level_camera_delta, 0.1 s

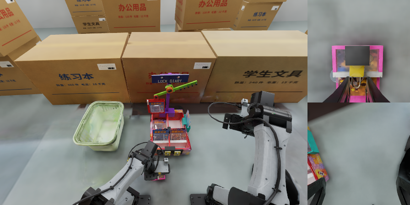R 374 526 326, 17 89 43, 93 0 -36, 97. L -5 791 205, 34 94 1, 6 -1 -100, 23. Camera 822, -2 73 68, 100 2 0

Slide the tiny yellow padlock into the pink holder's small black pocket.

R500500500500500500501 L503498502501499500503
